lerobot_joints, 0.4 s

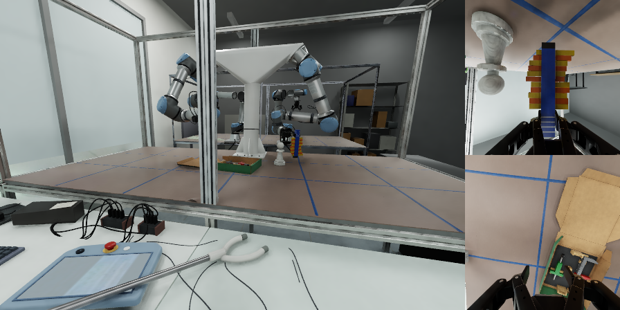R joints 48 -47 88 -87 125 -219, 572 -136 179, 2 15 -99, -99 -13 -4, 76. L joints 16 -112 -118 14 -42 -14, 223 362 202, 87 48 -6, -49 87 -1, 31. Camera 1688 256 341, -95 -23 -20, -24 97 0
{"right_j1.pos": 47.7, "right_j2.pos": -47.0, "right_j3.pos": 87.7, "right_j4.pos": -87.3, "right_j5.pos": 124.7, "right_j6.pos": -219.5, "right_grip.pos": 86, "left_j1.pos": 15.7, "left_j2.pos": -112.4, "left_j3.pos": -117.7, "left_j4.pos": 13.6, "left_j5.pos": -41.6, "left_j6.pos": -14.2, "left_grip.pos": 35}

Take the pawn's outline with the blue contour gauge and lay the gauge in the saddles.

{"right_j1.pos": 49.4, "right_j2.pos": -48.5, "right_j3.pos": 88.6, "right_j4.pos": -88.7, "right_j5.pos": 124.5, "right_j6.pos": -219.7, "right_grip.pos": 86, "left_j1.pos": 15.7, "left_j2.pos": -112.4, "left_j3.pos": -117.7, "left_j4.pos": 13.6, "left_j5.pos": -41.6, "left_j6.pos": -14.2, "left_grip.pos": 0}
